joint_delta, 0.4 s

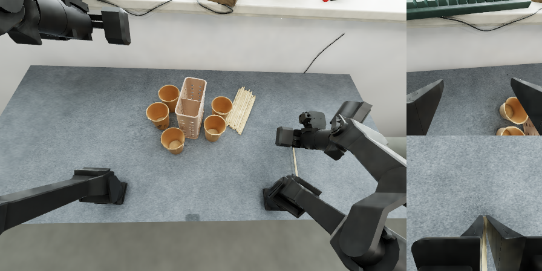R joints -34 65 27 -31 -12 -27, 205 -344 35, 40 -2 -91, -7 -100 -1, 2. L joints 0 71 74 -44 1 0, 354 247 286, 75 -2 -66, -2 -100 1, 86. Camera -27 -2 546, 41 -3 -91, 4 -100 5

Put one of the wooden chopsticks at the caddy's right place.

R501514486528502501498 L500500500500500500501
